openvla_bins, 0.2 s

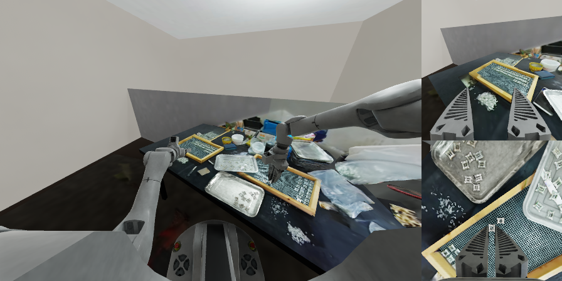R 376 244 746, 1 89 45, -20 -44 88, 17. L -210 67 877, 0 -2 100, 100 -1 0, 119. Base. Camera 595, 0 -89 -45

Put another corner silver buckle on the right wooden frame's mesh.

131 132 130 128 138 132 25 128 128 128 128 128 128 252 128 128 128
